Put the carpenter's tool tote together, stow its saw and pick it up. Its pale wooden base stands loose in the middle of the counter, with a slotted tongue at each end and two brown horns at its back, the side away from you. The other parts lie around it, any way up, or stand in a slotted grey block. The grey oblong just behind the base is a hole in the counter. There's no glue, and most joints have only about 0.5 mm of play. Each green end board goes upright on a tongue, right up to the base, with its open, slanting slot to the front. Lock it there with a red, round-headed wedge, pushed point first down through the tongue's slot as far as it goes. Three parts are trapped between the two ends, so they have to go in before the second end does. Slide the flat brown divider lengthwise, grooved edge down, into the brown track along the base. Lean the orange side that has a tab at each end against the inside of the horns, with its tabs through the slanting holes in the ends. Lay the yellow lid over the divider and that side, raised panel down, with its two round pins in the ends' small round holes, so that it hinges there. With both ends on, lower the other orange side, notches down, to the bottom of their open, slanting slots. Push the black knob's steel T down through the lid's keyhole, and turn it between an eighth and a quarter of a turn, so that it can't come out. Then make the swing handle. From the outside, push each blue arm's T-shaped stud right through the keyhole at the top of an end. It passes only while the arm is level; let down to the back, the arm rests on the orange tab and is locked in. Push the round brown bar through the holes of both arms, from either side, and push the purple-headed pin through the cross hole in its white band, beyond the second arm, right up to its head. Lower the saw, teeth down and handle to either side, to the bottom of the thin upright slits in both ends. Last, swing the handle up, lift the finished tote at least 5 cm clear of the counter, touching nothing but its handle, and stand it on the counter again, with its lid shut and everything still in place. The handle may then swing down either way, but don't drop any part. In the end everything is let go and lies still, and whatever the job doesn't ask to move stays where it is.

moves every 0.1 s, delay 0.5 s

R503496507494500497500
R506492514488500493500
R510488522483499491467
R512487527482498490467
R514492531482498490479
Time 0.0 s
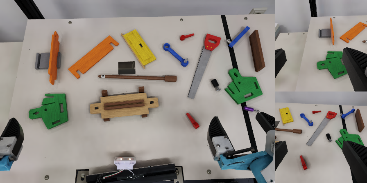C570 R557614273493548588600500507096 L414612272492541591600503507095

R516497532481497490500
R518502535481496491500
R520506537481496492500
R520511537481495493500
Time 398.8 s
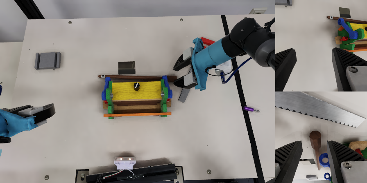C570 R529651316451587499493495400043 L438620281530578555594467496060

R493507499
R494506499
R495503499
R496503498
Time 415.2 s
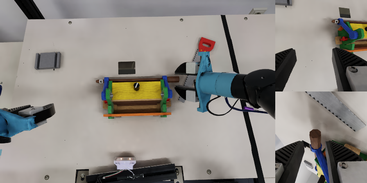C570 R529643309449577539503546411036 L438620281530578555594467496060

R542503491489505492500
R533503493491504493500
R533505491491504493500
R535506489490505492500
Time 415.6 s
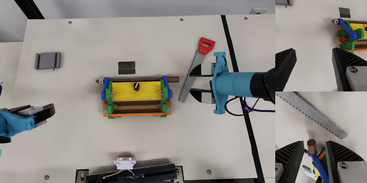C570 R540642306455582534503539408036 L438620281530578555594467496060

R542507488488507491500
R532506490491505493500
R533505489490506493500
R535504487490507493500
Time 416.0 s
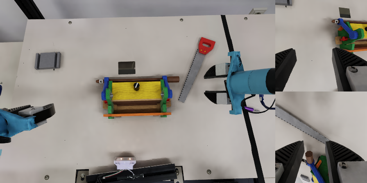C570 R552642304463589528502531405036 L438620281530578555594467496060

R542503485489508491500
R532503488491506493500
R532503487491507493500
R535502485491508492500
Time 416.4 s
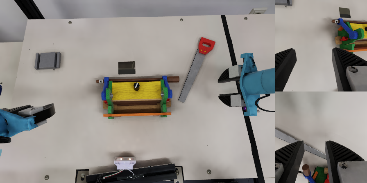C570 R563643301472594521500522402036 L438620281530578555594467496060

R538502483490509492500
R531502486492507493500
R526503487493507494500
R521505488494506495500
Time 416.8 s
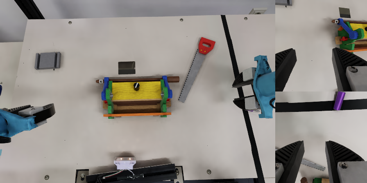C570 R574644298481597514495513401036 L438620281530578555594467496060

R520505489494506495500
R518505490495505496500
R515504492496504497500
R513503493496504497500
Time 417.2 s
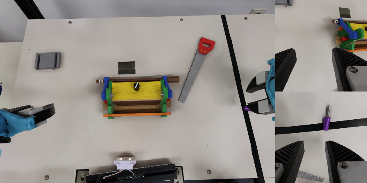C570 R584644294490599507488505401036 L438620281530578555594467496060

R511503494496503497500
R510503494497503498500
R510503494497503498500
R510502494497503498500
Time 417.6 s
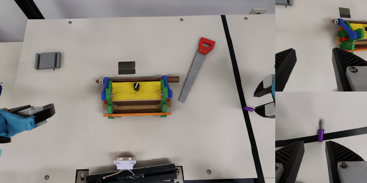C570 R590645291495600502484501401036 L438620281530578555594467496060

R507502495497503498500
R505501497498502499500
R503501498
R502501498
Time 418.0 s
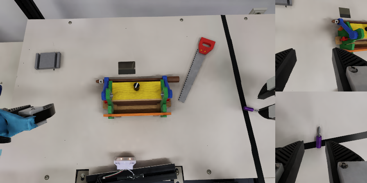C570 R593646290497600500481499402036 L438620281530578555594467496060

R502501498
R502501498
R501501498
hold
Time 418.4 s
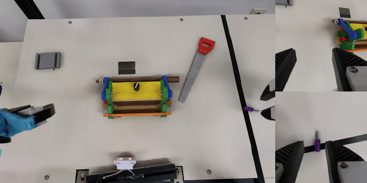C570 R595646289499600498480498402036 L438620281530578555594467496060

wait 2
R501510499500501500491
R502518498500502500491
R503522497500502500494
R502522498
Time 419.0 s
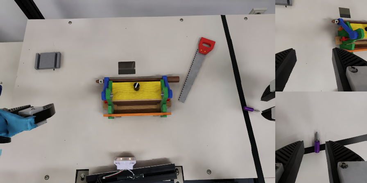C570 R595646288499600497479497402036 L438620281530578555594467496060

R501518500
R500515501
R500513501
R500513501
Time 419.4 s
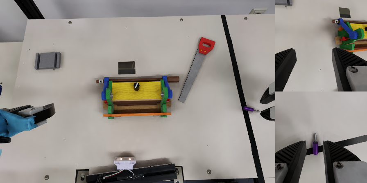C570 R595649288498600496478496403028 L438620281530578555594467496060

R500512500
R499512500
R499510500
R499508500
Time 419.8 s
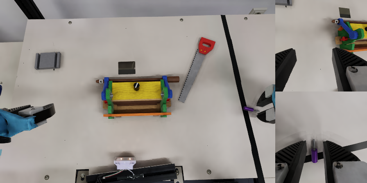C570 R596654287498600496477495403028 L438620281530578555594467496060

R499505500
R499505500
R499505500
R499505500501500499473
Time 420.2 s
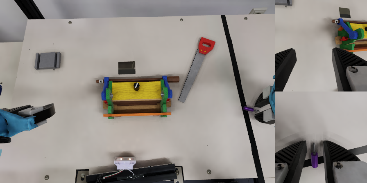C570 R596657287498600496477496403028 L438620281530578555594467496060

R499505500500500499473
R499504498500500500486
R498504498
R498504497
R498504498
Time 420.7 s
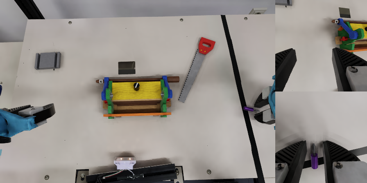C570 R596657288498600496477496403021 L438620281530578555594467496060

R498504498
R498504498
R498504498
R498504498
R498504498
R498504498
R498504498
R498504498
R498494498 L509489509498496494500
R498484498 L518477519496492487500
R498475498 L527469525494489482500
R499466500 L532470525491489480500
R490465511505498501497 L531476520490491481487
R479467519509497504497 L528480516490492484487
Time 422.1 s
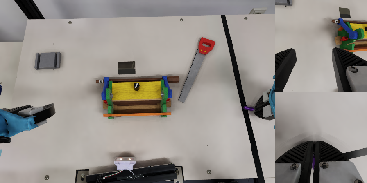C570 R596657288499600497476497403004 L438620282530578555594466496060

R469470525512496506497 L526484514490494485492
R474477521510497506497 L519489508493496490500
R472478522510496507497 L519490508493496490500
R469479524511495507497 L521489508492496490500
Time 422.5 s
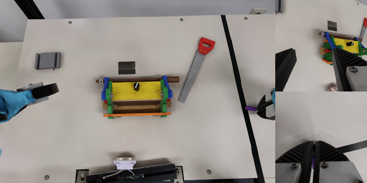C570 R595652287498600496476495403004 L446609290537574556587451508058

R463476527513494508497 L524486511491495488500
R470480522511496507497 L519491507493497491500
R470478522512496507497 L520491507493497491500
R468477524513495507497 L522490507492497490500
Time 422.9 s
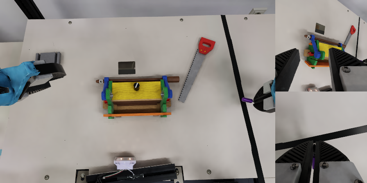C570 R589646292493600504479502402004 L452604295543572554577440519048

R462474527514495509497 L526487510490496488500
R470479521511496507497 L520491506492497491500
R470477521512496507497 L521492506492497491500
R468473523514496507497 L523492506491497490500
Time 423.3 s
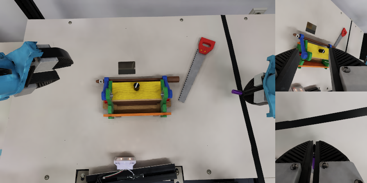C570 R579642297485598511482509402004 L458599299548570552569433527048

R463470525516495508497 L527489507489497488500
R471475521513496507497 L521492505491498491500
R471474519512497507497 L522492504491498492500
R468472518513496508497 L524492504490498491500
